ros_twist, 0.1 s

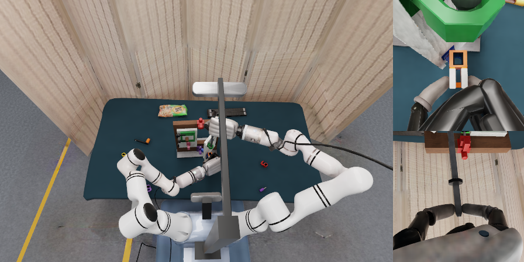R 379 -39 488, 85 20 -50, -17 98 10, 9, tips 14 97 112, 5 112 147, -8 78 94, -25 82 77, -43 76 77. L 347 -45 150, 50 4 -87, 11 -99 2, 21, tips 18 96 115, 44 115 140, 34 75 79, 51 74 70, 61 80 51. Camera -129 49 1255, 51 -2 -86, -2 -100 0

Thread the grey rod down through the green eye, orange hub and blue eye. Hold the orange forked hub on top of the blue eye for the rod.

right_twist: {linear: {x: -0.001, y: -0.003, z: -0.024}, angular: {x: 0.00, y: 0.00, z: 0.00}}
right_gripper: {position: 0.000}
right_thumb: {thumb_x: 0.000, thumb_y: 0.000, thumb_z: 0.000}
right_index: {index_x: 0.000, index_y: 0.000, index_z: 0.000}
right_middle: {middle_x: 0.000, middle_y: 0.000, middle_z: 0.000}
right_ring: {ring_x: 0.000, ring_y: 0.000, ring_z: 0.000}
right_little: {little_x: 0.000, little_y: 0.000, little_z: 0.000}
left_twist: {linear: {x: 0.000, y: 0.004, z: 0.000}, angular: {x: 0.00, y: 0.00, z: 0.00}}
left_gripper: {position: 0.000}
left_thumb: {thumb_x: 0.000, thumb_y: 0.000, thumb_z: 0.000}
left_index: {index_x: 0.000, index_y: 0.000, index_z: 0.000}
left_middle: {middle_x: 0.000, middle_y: 0.000, middle_z: 0.000}
left_ring: {ring_x: 0.000, ring_y: 0.000, ring_z: 0.000}
left_little: {little_x: 0.000, little_y: 0.000, little_z: 0.000}
